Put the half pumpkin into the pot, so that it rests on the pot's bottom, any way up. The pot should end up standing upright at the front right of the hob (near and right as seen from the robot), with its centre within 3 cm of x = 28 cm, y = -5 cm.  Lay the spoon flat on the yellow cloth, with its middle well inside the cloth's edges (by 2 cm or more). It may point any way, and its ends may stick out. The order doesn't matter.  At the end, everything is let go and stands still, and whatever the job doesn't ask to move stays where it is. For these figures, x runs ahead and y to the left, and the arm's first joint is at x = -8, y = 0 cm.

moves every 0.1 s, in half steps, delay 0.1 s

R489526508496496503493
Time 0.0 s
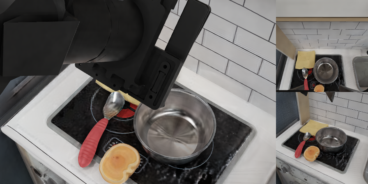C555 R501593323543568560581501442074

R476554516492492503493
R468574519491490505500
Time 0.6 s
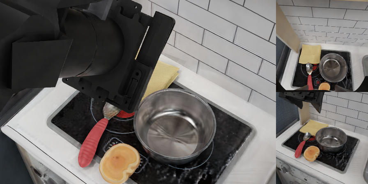C555 R494606327535572560586500449061

R469596523487490506492
R471594521489490506500
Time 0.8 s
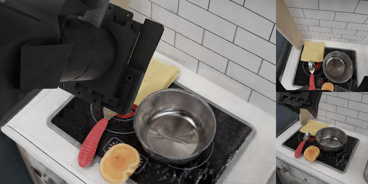C555 R491614329531575559588499453052

R470596519489492506496
R470592519489492506493
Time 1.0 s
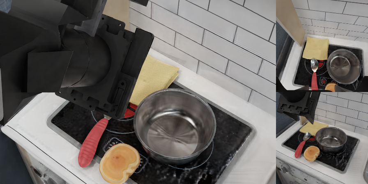C555 R488620331529577557590499456046

R470586519491492505500
R478566513492496503500
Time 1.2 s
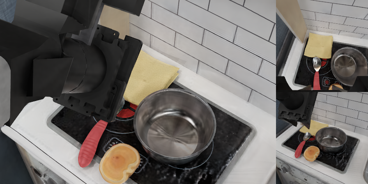C555 R487624332527578557591499458048

R485560508492496503494
R489554506494496503494
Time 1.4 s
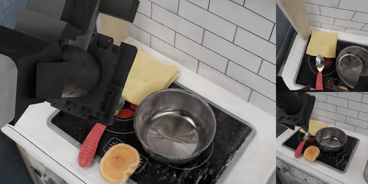C555 R485627334525579556592499460043

R490558501492496503500
R485558496491496505500
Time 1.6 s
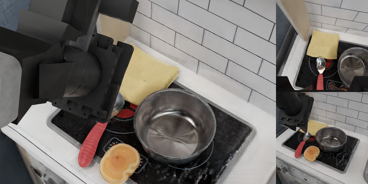C555 R486630335525579556592499460041

R485552494491496505500
R485546494491496505500
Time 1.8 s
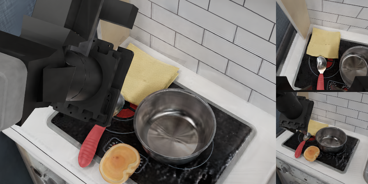C555 R485632335525580555592499460041

R487544494490494503500
R485546492490494503500
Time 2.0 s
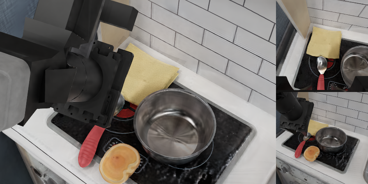C555 R485634335524580555592499461041

R484546490490494503500
R484544488491494505500
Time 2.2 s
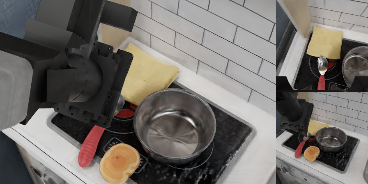C555 R485635336524580555592499462041

R486538488491496505500
R488532488492496503500
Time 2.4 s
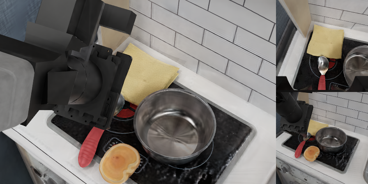C555 R485636336524580555592499462041

R486528488492496503500
R486528488492496503500
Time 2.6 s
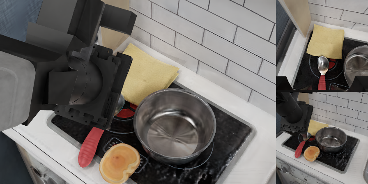C555 R485636336524580555592499462041

R486528486492496503500
R488528486493496505500
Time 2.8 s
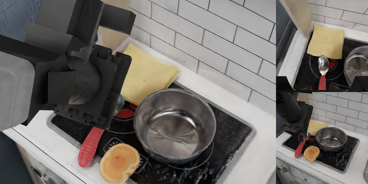C555 R484636336523580555593499462041

R490526485492496503500
R493518491494498503500
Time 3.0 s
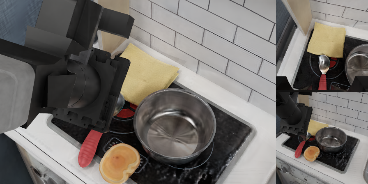C555 R484639335522582553593499463041

R495506497
hold
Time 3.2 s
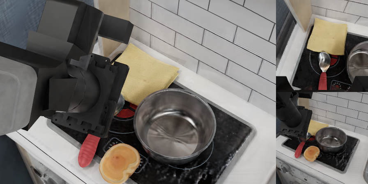C555 R483640334522582552593499463041

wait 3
R499512504
R499522506500504500500
R499530506
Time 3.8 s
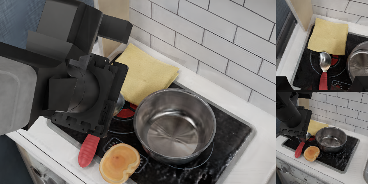C555 R483641335521582552593499464041

R501528504500506500500
R505520505502508500500
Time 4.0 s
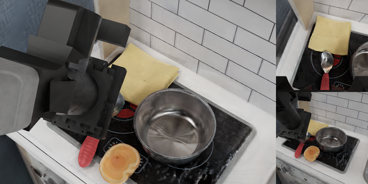C555 R482644334520583551593499464041

R507516509504508499500
R507514509504506497500
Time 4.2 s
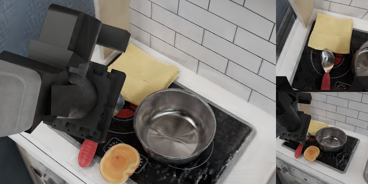C555 R482645335520583552593500464041

R507518507
R507516505
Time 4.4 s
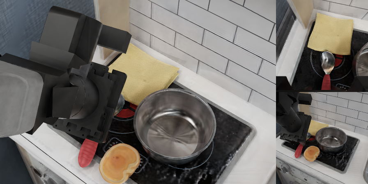C555 R482647335520583552593500464041

R507510505
R509504503
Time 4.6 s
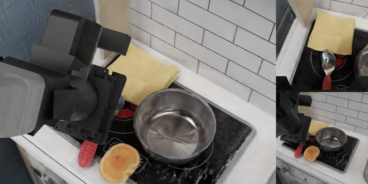C555 R482648336520583552593500464041

R509502503
R506502501
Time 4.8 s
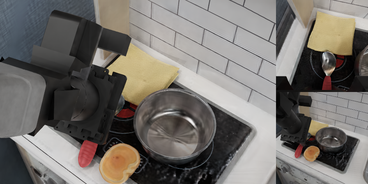C555 R482647336520583552593500464041

R506502499
R506502497
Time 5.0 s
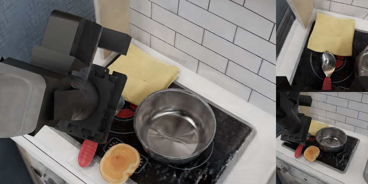C555 R482647336521582553593500463041

R504502497
hold
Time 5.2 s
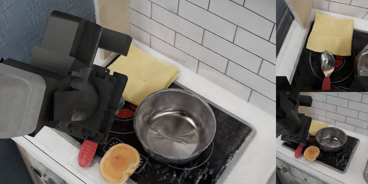C555 R483647336522582552593499462041

hold
R502502500500500500493
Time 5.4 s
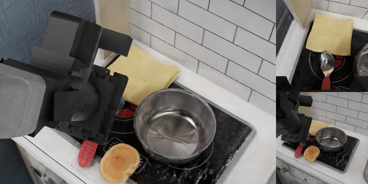C555 R483647336522582552592499462041

R502502500500500500493
R502502500500500500487
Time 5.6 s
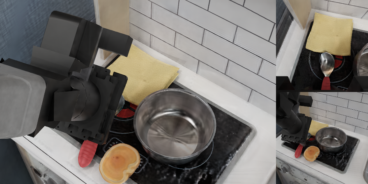C555 R483647336522582552592499461030

R500502498498500500487
R498502498498500502487
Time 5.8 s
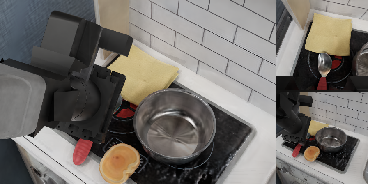C555 R483647336523582552592499461019

R500502498498500502489
R500502498498500502493
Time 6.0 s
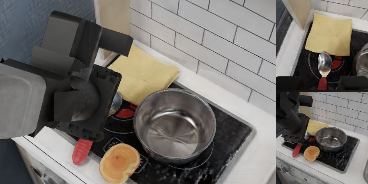C555 R483647336523582552592499461017

R498500498498498502490
R498502498498498500490
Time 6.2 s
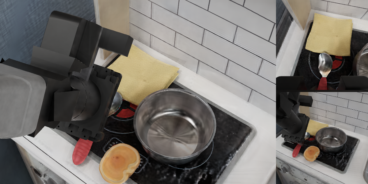C555 R483647336523582552592499461017

R498502498498498500493
hold
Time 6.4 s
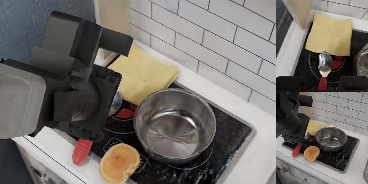C555 R483647336523582552592499461017

R500484498
R500468498
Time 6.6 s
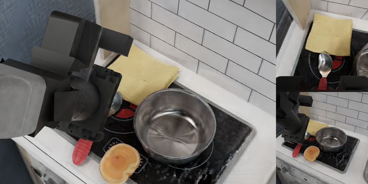C555 R483647336523582552592499461017

R505452507
R513436520
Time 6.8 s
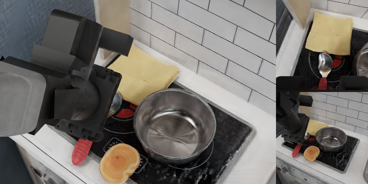C555 R482647335522584550592499461017

R514438526
R509452523508498497490
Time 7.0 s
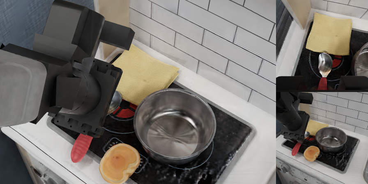C555 R483643338522584550592499461017

R505472507
R502482500
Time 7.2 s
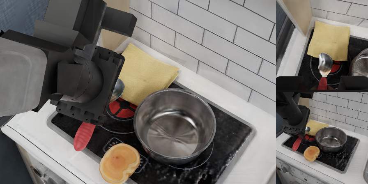C555 R484642338522584550592499461017

R503480504
R503478508506500497490
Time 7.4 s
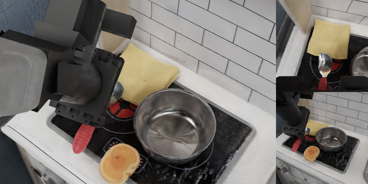C555 R483642338521584549592499462017

R503478510508500497490
R505478509508500497490
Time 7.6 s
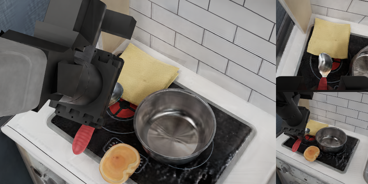C555 R483642337521584549592499462017

R505480509508500497490
R503484510
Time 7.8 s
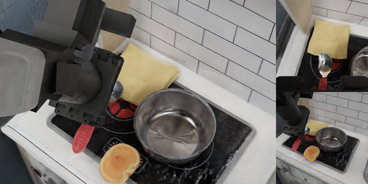C555 R483640338522583551592499462017

R503492508
R503496506
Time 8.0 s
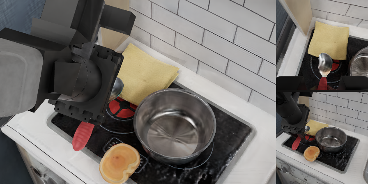C555 R484640338522583551592499462017

R503498504
hold
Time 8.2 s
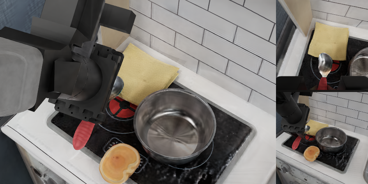C555 R484639339522583552592499462017

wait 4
R516500528500506500490
R532502554500512500490
R545508572498518500490
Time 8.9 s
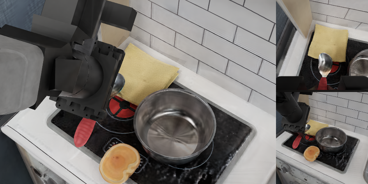C555 R487637345524581554592499460017

R531524546494518503490
R529536530490520503490
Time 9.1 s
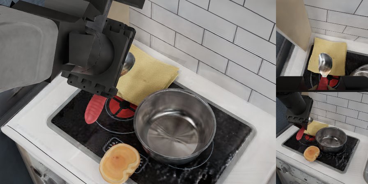C555 R490636351525580555591500458017

R526540522489520506490
R529538530490520503490
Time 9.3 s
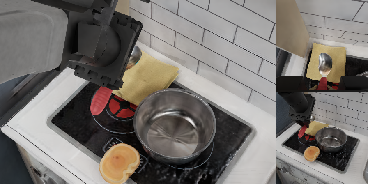C555 R492637355527580554589500454017

R526536524490518503490
R520536513488516504490
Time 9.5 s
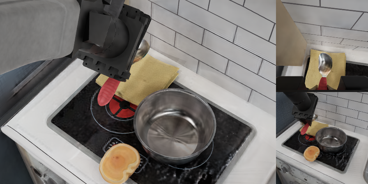C555 R494638358529579553587501452017

R513536504488514504490
R510540497486512504490
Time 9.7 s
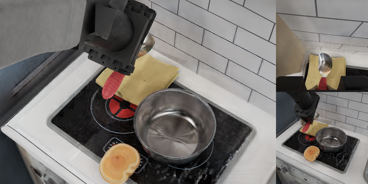C555 R496638361530579553586501450017

R507546491486508504490
R504548489486508504490
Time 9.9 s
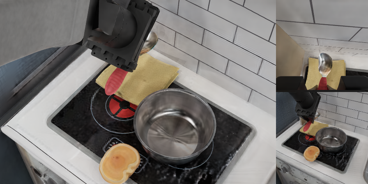C555 R496639361531579552586501449017

R504550489486506504490
R505548493488506504490
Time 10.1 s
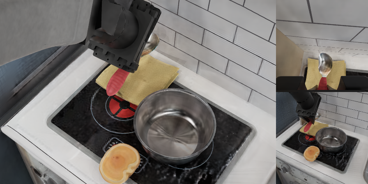C555 R497640361531580551586500449017

R508544497490506503490
R505538495490506503490
